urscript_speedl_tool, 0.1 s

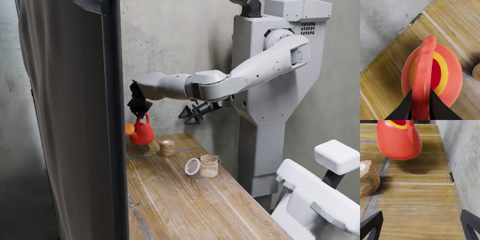R 18 759 2082, -87 38 -32, -35 0 94, 89. L -192 685 1925, -4 87 50, 90 25 -35, 18. Camera 876, 0 34 94, 100 0 0

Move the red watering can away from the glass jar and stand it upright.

speedl(in_tool([0.000, 0.000, 0.000, 0.00, 0.00, 0.00]), a=5) # right
rq_move(2) # right
speedl(in_tool([-0.059, 0.044, 0.123, -0.08, 0.03, -0.06]), a=5) # left
rq_move(220) # left
